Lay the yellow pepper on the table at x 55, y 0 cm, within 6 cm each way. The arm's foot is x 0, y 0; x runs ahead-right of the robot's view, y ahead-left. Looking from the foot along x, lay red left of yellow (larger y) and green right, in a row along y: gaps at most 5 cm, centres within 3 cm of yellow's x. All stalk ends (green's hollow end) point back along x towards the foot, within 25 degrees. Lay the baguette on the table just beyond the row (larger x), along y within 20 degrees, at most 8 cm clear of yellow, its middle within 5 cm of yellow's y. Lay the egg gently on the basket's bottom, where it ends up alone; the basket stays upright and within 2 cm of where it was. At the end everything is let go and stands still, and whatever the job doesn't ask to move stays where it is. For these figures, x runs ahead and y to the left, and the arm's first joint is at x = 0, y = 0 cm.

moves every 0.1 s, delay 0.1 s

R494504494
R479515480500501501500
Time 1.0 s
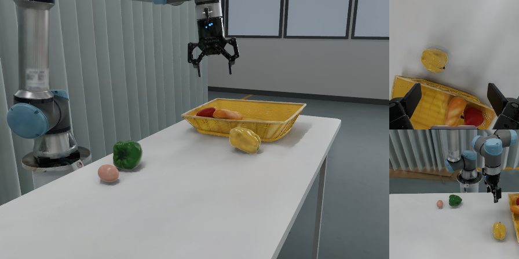C516 R517540537511599501598489484089

R455532460499502503500
R426549440499503504500
R397566427499504506500
R412555441499504505500
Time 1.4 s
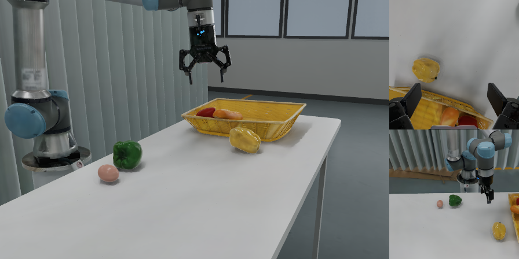C516 R505548527509600501598492482089

R396563441499504505500
R386566447499505506500
R408553460500504504500
R402555465500504505500
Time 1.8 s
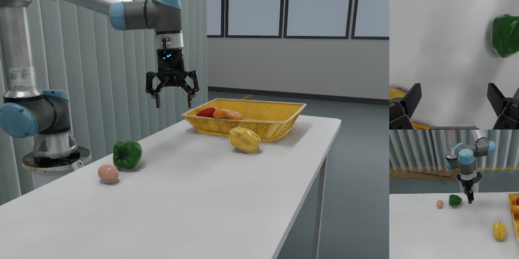C516 R480564513504600500598496479089

R408550474500503504500
R422542481500502503500
R444530487
R465519493
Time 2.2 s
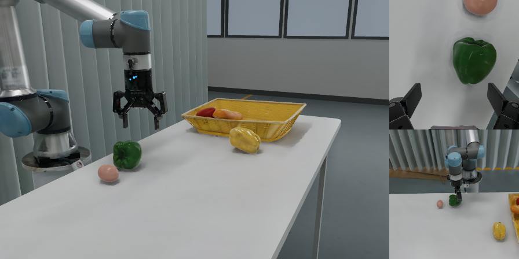C516 R459575508501600500597499477089

R481510496
R491505498
R496502499
hold
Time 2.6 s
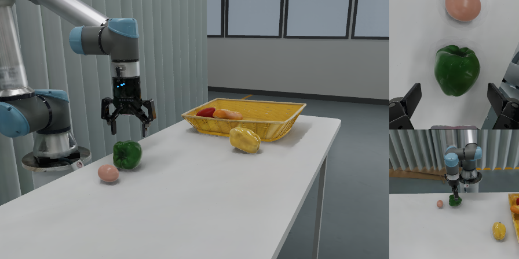C516 R455577507500600500597500476089

hold
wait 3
R500504499500502500500
R500508499500504500500
R500514499500504500500
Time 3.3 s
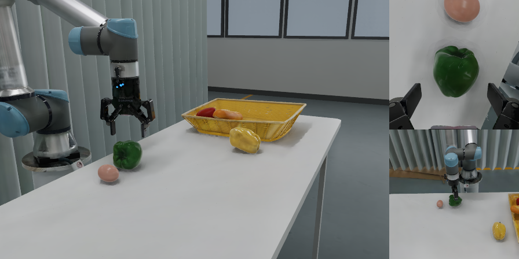C516 R455578507501600500597499476089

R499520500501503501500
R500523500
R500524500
R500525500
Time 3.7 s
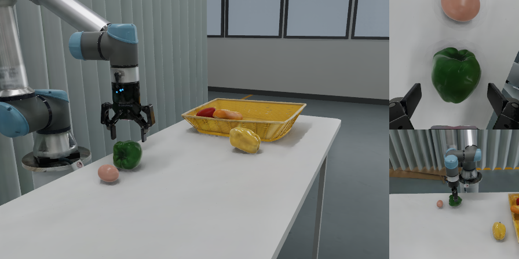C516 R455582506500600500596500473089

R500525500
R500525500
R500523501
R499521501
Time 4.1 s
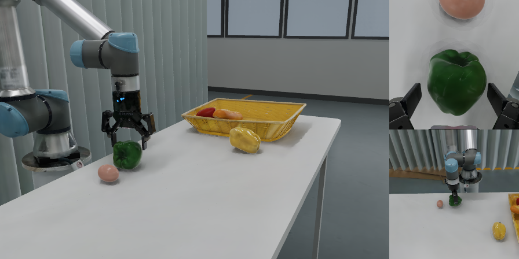C516 R455588506500600500596500473089

R499517501
R500514501
R500509501500500500460
R500506500500500500460
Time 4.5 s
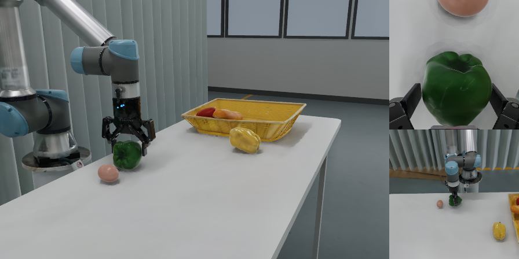C516 R455592506500600500596500473089

R500504500500500500460
R500502500
R500485501500500500460
R499469501500500500460
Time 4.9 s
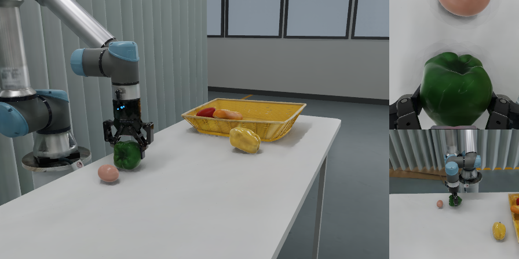C516 R455592506500600500596500473074

R499452501500500500460
R501440500500500500460
R501435500
R501432500
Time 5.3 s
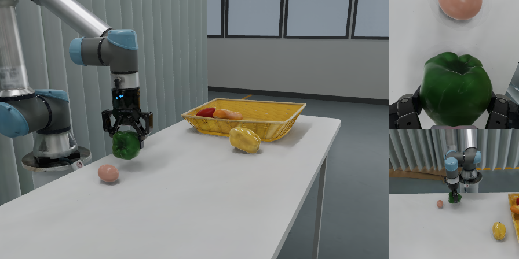C516 R454581506500600500596500473074

R500447500
R500463501
R500479501
R500489501
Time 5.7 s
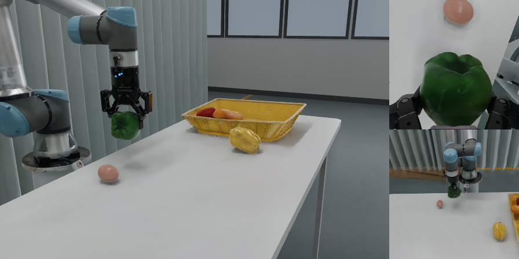C516 R454569506500600500596500473074

R501495500
R501497500
hold
hold
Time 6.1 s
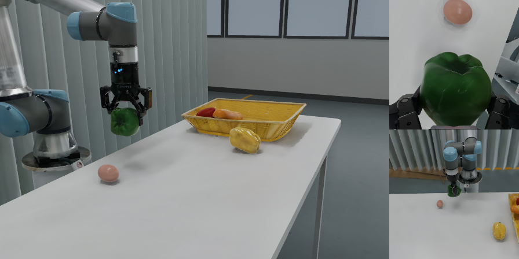C516 R454568506500600500596500473074

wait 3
R500501499500501500490
R500501496500504500490
R499502491500509500490
R499503485500515500490
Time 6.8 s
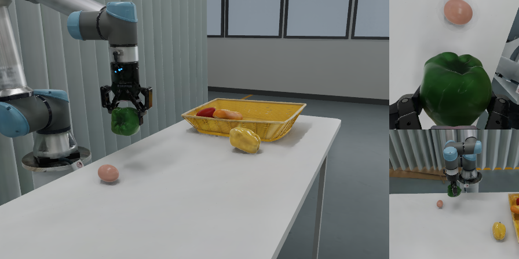C516 R455568506500600500596500472073

R498504479500522500490
R497504472500529500490
R495505466500535500490
R493507460500540500490
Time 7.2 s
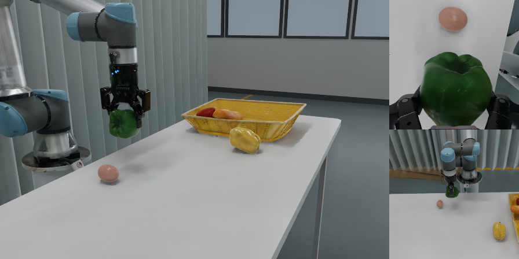C516 R454568501500600500589500454073

R491508455500545500490
R489509450500549500490
R486511446500553500490
R483512443500555500490
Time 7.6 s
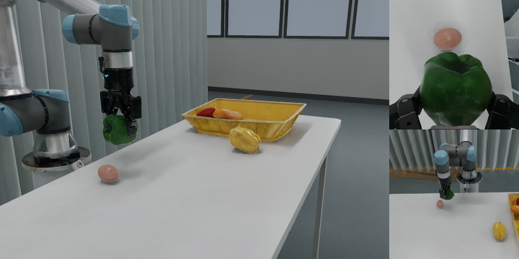C516 R452570490500600500565500424073

R480514441500558500490
R477515439500559500490
R474516438500560500490
R471517438500560500490
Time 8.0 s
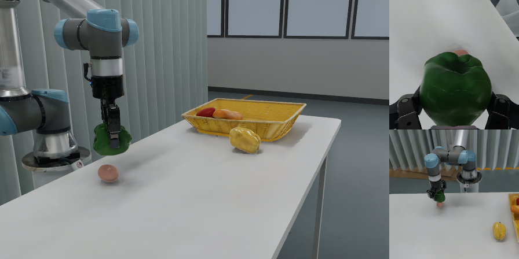C516 R447574476500600500522500402073

R468518438500560500490
R466519440500559500490
R464519442500557500490
R463519445500555500490
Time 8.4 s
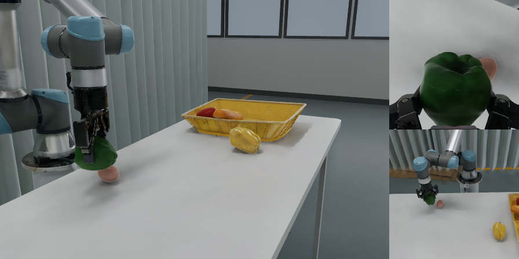C516 R440578461500600500472500404073

R463519449500551500490
R464518453500548500490
R466517458500543500490
R468515463500538500490
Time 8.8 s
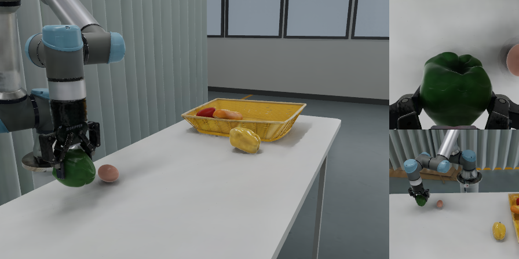C516 R431582450500600500435500424073

R472513469500532500490
R477511475500526500490
R483508482500519500490
R489506489500512500490
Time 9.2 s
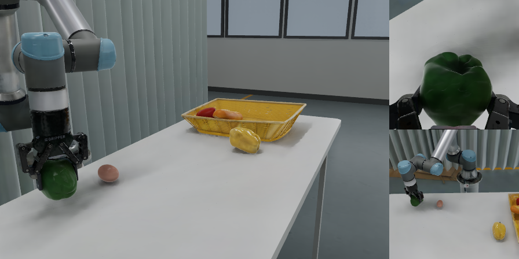C516 R425585443500600500418500443073

R493503494500507500490
R496502497500503500490
R498501498
R498501499
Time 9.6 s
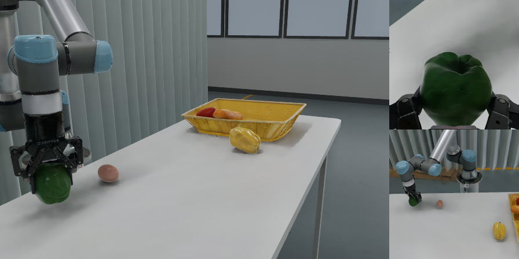C516 R423586441500600500415500448073

hold
hold
hold
hold
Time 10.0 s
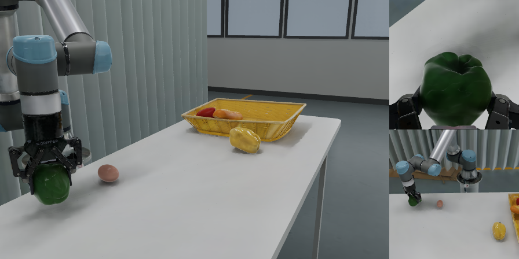C516 R423586441500600500415500448073

R500506500
R501512500
R501517501
R500518501
R500517501
R500513501
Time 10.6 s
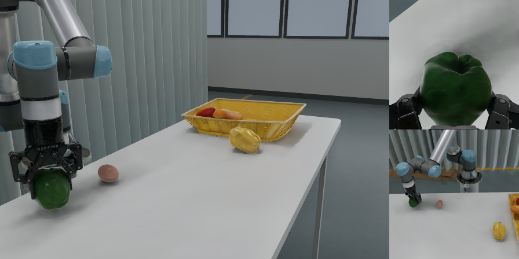C516 R423590441500600500415500448073

R500509501
R500506501
R500504501
R500502501501500500516
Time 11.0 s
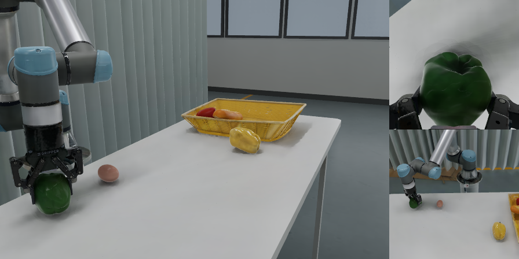C516 R423592441500600500415500448073

R500501501501500500516
R500501501501500500516
R500501501501500500516
R500486501500500500516
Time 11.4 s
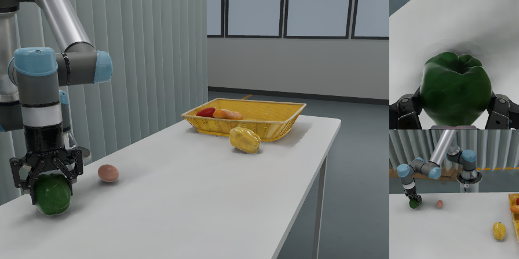C516 R423592441500600500415500448089

R500469500
R500454499
R501444499
R501454499
